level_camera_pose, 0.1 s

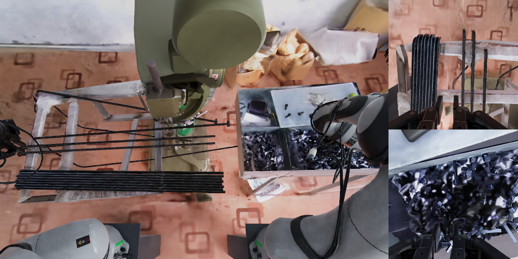R 556 973 330, 3 100 -4, 98 -3 -18, 22. L -588 786 260, 1 100 0, -6 0 100, 19. Camera 1130, 0 92 38, 100 0 0
R639743332503600496598497482022 L353697315501600500494500600019

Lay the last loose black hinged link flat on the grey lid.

R638743326500600499600500496021 L353696315501600500494501600019
